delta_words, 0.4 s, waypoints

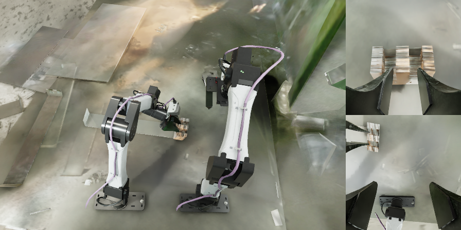R 195 622 468, -1 89 46, 100 2 -2, 87. L 48 872 531, 90 40 -19, -20 0 -98, 40. Camera 925, 2 83 56, 100 -2 0

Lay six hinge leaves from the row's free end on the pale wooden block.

L right 2 down 5 away 3 tipaway 0 close 1
